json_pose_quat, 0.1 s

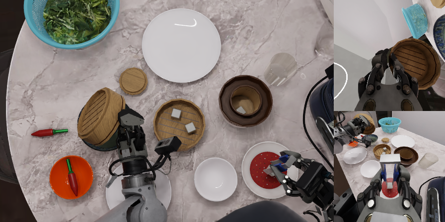R 194 -258 178, 89 35 -28, 37 -93 2, 35. L 461 8 180, 95 -30 11, 26 55 -79, 5. Camera 225 19 1153, 20 -10 -98, -46 -89 0
{"right": {"position": [0.194, -0.258, 0.178], "rotation": [0.106, -0.786, -0.155, -0.588], "gripper": 0.035}, "left": {"position": [0.461, 0.008, 0.180], "rotation": [0.608, -0.205, 0.635, -0.429], "gripper": 0.005}}

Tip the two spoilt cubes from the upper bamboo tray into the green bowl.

{"right": {"position": [0.198, -0.264, 0.148], "rotation": [0.080, -0.796, -0.123, -0.588], "gripper": 0.022}, "left": {"position": [0.458, 0.008, 0.178], "rotation": [0.608, -0.204, 0.636, -0.429], "gripper": 0.000}}
